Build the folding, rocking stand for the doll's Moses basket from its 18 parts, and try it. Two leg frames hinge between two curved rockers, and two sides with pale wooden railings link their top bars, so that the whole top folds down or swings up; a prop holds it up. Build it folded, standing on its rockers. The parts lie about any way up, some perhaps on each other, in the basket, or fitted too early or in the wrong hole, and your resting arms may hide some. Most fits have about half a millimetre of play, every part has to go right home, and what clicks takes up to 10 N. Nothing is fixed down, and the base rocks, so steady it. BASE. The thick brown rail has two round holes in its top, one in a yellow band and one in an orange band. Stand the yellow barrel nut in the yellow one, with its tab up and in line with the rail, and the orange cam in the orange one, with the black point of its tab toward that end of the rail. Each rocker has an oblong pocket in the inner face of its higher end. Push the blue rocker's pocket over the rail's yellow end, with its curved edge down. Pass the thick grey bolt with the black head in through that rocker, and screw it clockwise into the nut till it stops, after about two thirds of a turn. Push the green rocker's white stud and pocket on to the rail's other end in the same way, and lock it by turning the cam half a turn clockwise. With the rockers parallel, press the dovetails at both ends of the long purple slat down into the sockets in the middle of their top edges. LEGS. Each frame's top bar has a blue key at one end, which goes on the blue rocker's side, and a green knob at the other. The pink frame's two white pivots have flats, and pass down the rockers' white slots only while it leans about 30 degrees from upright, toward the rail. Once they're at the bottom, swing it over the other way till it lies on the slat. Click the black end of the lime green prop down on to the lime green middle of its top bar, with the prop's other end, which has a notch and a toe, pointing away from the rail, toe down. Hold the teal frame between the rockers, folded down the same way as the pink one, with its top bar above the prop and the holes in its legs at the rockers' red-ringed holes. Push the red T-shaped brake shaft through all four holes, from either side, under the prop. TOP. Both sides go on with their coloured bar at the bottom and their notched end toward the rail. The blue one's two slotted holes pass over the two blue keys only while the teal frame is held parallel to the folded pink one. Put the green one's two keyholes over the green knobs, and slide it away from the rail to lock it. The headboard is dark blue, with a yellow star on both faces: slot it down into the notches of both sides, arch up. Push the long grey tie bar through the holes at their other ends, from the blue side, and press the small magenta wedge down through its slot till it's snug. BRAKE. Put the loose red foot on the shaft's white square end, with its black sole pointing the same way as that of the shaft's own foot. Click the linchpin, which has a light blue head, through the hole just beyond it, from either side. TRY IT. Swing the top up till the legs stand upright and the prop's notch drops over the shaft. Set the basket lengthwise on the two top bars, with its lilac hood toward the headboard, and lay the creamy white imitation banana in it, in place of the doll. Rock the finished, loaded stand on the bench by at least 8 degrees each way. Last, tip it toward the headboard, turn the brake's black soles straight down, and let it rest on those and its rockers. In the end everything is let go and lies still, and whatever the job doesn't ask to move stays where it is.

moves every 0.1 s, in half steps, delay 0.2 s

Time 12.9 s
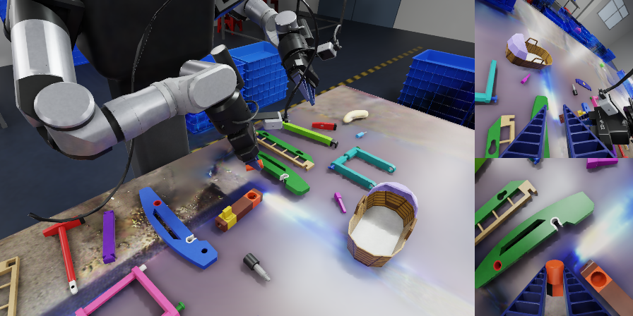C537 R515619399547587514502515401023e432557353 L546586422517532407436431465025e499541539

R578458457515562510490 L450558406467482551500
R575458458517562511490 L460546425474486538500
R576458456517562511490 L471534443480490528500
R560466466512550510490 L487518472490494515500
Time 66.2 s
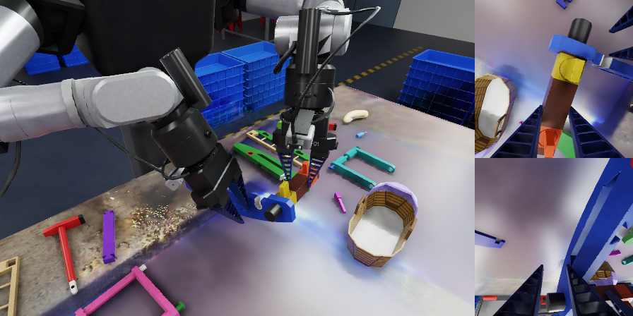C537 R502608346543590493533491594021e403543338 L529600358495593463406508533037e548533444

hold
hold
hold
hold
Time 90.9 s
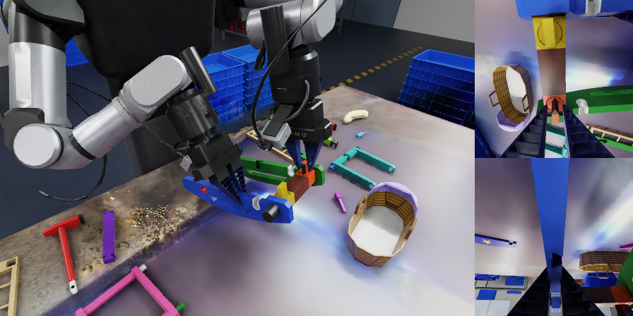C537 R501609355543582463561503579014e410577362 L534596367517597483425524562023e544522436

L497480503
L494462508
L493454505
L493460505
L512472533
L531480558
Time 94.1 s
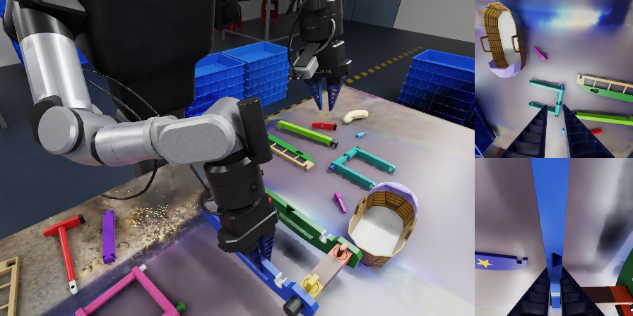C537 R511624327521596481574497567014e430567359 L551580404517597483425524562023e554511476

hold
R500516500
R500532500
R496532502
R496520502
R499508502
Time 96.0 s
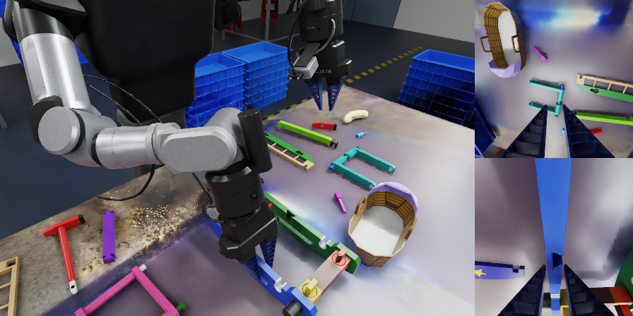C537 R511629327521596481574497567028e429567359 L551580404517597483425524562023e554511476

R493468505
R492450507
R491444508
R494452508
R496462505
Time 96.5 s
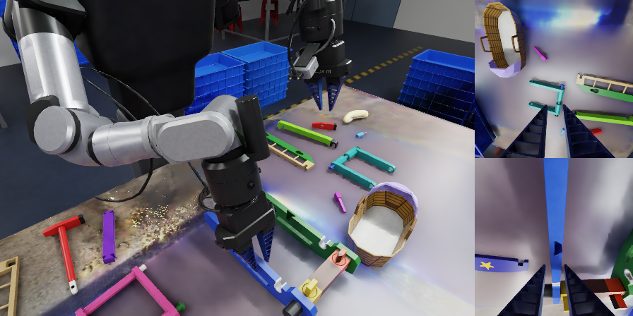C537 R509621329520596481574497567028e428566357 L551580404517597483425524562023e554511476

R477482507498482499520e463494476
R463494508498464499520e437498470
R439508512499446502512
R433506520500436500500
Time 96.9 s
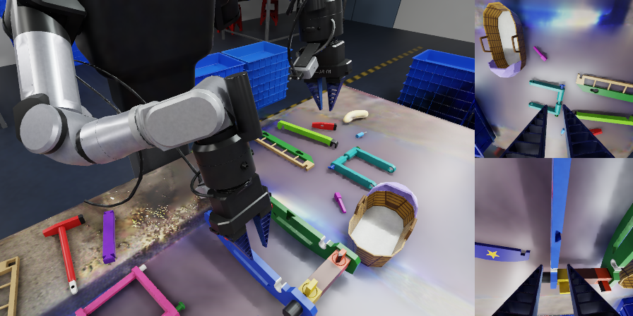C537 R506616330523596483568497574041e423565354 L551580404517597483425524562023e554511476

R426504515498436499500
R428504516498436499500
R428506516497436500500
R428504516497436500500
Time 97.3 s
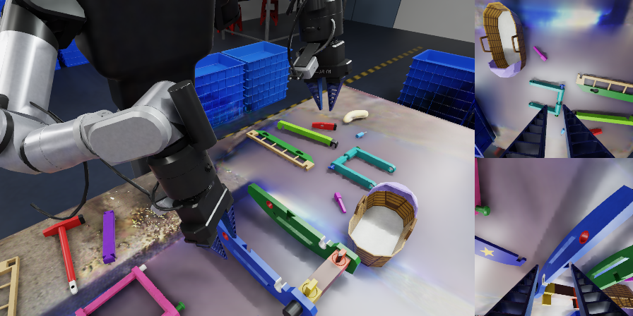C537 R492617334528596494527498596048e406564349 L551580404517597483425524562023e554511476

R427504518500434500500
R426504515500436500500
R428506514499438502500
R426506515499436502500e463488501
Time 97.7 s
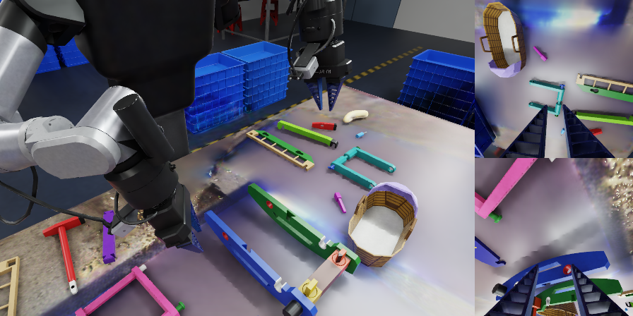C537 R475618339527596509472499596048e391560347 L551580404517597483425524562023e554511476

R425506517499436502500e468488502
R426506515500438500500
R426506515500436500500
R425506514500436503500
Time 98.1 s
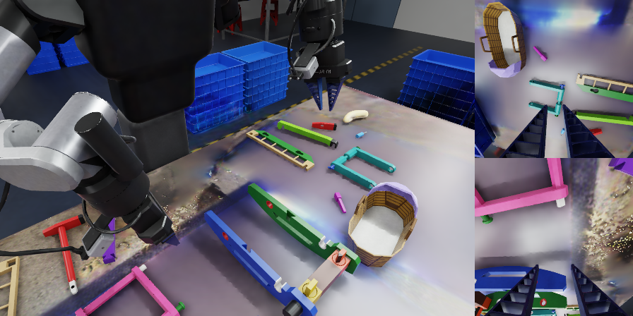C537 R460619343520596519430500571048e383557346 L551580404517597483425524562023e554511476

R424508518499436504500
R424508518499436502500
R425506520499434502500
R424506518500434503500e476462491
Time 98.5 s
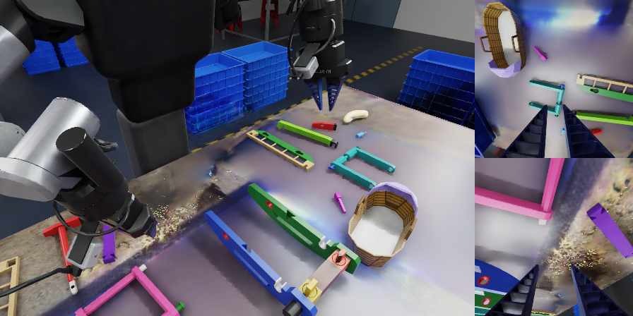C537 R447620345510596525407500536048e379553346 L551580404517597483425524562023e554511476

R424506521500434503500e476458491
R424506518499434502500
R442504518499448502500
R453504514499464502500
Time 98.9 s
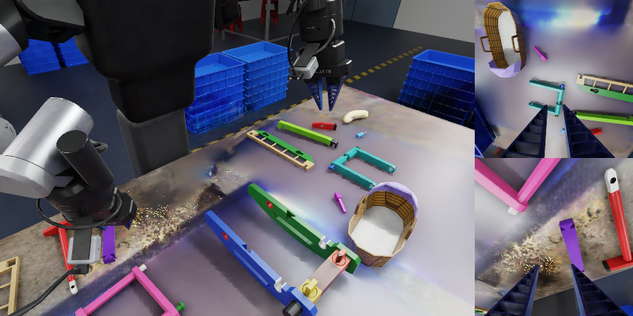C537 R432621349497597526401500488048e375547345 L551580404517597483425524562023e554511476

R475502508500480500500e493480497
R491502505e499486494
hold
hold
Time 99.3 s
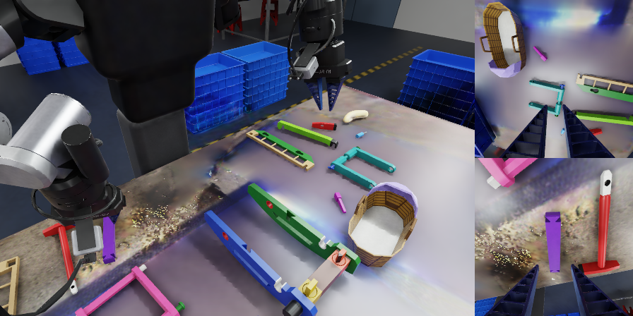C537 R425621351491597524406499466048e372544345 L551580404517597483425524562023e554511476

hold
R498518506
R497536510
R496546515
R494546513
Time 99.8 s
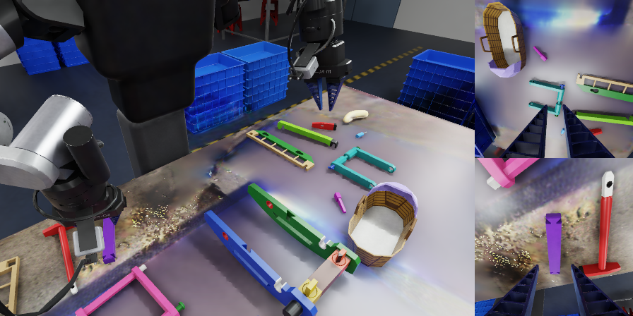C537 R425625351491597523406499466048e372544345 L551580404517597483425524562023e554511476

R494542513
R493540512
R495528509e503506500
R495516506e504500498
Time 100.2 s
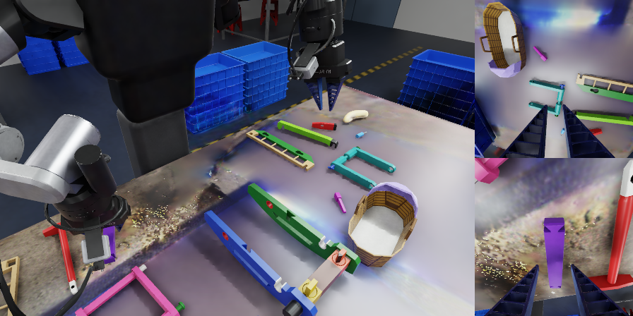C537 R424633353491597523406500466048e372548346 L551580404517597483425524562023e554511476

R497506500502500501460
R498502499502500501460
R500502500500500500466
R499502502500500500478
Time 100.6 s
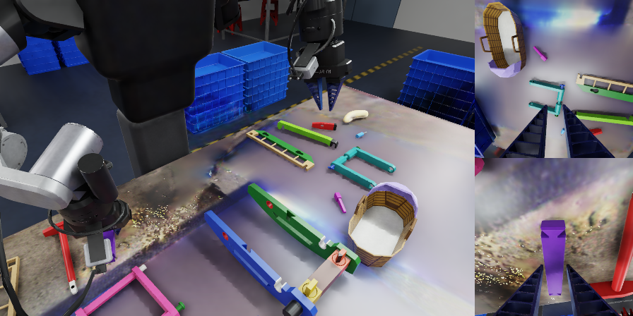C537 R423635354491597524406499466029e372548347 L551580404517597483425524562023e554511476

R499500502500500500478
R499500502500500500478
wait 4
R500478500 L489514488497486503510
R500456500 L476526478497472507510
R532448495500510500490 L463540470496460512506
